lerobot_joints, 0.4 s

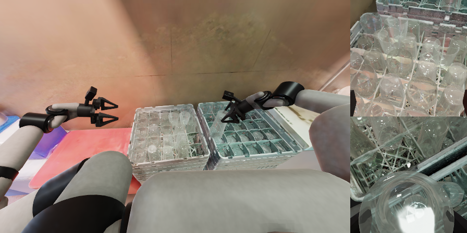R joints -20 85 -22 -133 41 35 -41, 459 -199 1000, 22 52 -82, 91 -41 -2, 59. L joints 28 74 42 -108 53 6 -81, 454 338 1050, 31 -86 -40, -94 -34 1, 89. Torso joints 688. Base. Camera 64 61 1410, 70 -1 -71, -2 -100 0
{"right_j1.pos": -19.8, "right_j2.pos": 84.8, "right_j3.pos": -21.9, "right_j4.pos": -132.7, "right_j5.pos": 40.8, "right_j6.pos": 35.1, "right_j7.pos": -41.3, "right_grip.pos": 66, "left_j1.pos": 28.1, "left_j2.pos": 74.2, "left_j3.pos": 42.4, "left_j4.pos": -108.5, "left_j5.pos": 53.4, "left_j6.pos": 5.6, "left_j7.pos": -81.2, "left_grip.pos": 99, "t1.pos": 688.2, "forward.pos": 0.0, "left.pos": 0.0, "turn_left.pos": 0.0}

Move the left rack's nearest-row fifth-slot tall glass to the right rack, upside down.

{"right_j1.pos": -19.8, "right_j2.pos": 84.5, "right_j3.pos": -20.2, "right_j4.pos": -126.2, "right_j5.pos": 43.5, "right_j6.pos": 35.4, "right_j7.pos": -40.4, "right_grip.pos": 20, "left_j1.pos": 30.4, "left_j2.pos": 76.6, "left_j3.pos": 42.7, "left_j4.pos": -111.2, "left_j5.pos": 53.8, "left_j6.pos": 4.5, "left_j7.pos": -77.7, "left_grip.pos": 99, "t1.pos": 688.2, "forward.pos": 0.0, "left.pos": 0.1, "turn_left.pos": 0.0}
